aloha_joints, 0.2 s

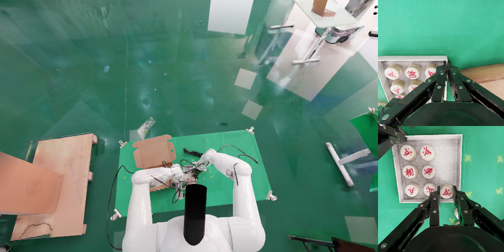R joints 97 -78 -86 60 -102 -64 47, 384 -30 38, 0 24 -97, 100 -1 0, 24. L joints -96 81 96 -79 115 76 16, 300 74 18, -3 1 -100, 0 100 1, 2. Camera 55 0 1442, 48 -2 -88, -7 -100 -2
[-1.667, 1.416, 1.683, -1.371, 2.008, 1.324, 0.282, 0.02, 1.698, -1.359, -1.508, 1.051, -1.781, -1.116, 0.822, 0.24]

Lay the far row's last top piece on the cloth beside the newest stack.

[-1.667, 1.416, 1.683, -1.371, 2.008, 1.324, 0.282, 0.00, 1.727, -1.338, -1.502, 1.090, -1.770, -1.142, 0.840, 0.20]
